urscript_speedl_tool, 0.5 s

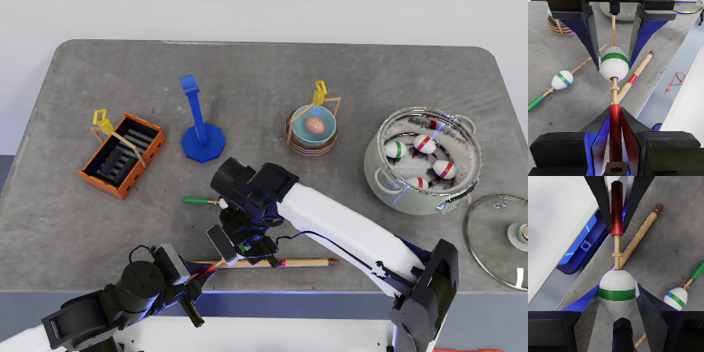R -31 715 205, -23 96 -15, -58 -1 81, 41. L -96 721 158, 64 61 47, 59 0 -81, 13. Camera 852, 2 89 45, 100 -2 0

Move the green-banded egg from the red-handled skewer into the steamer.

speedl(in_tool([-0.099, -0.001, -0.036, 0.00, 0.00, 0.00]), a=5) # right
rq_move(157) # right
speedl(in_tool([0.000, -0.001, 0.000, 0.01, 0.00, 0.00]), a=5) # left
rq_move(255) # left
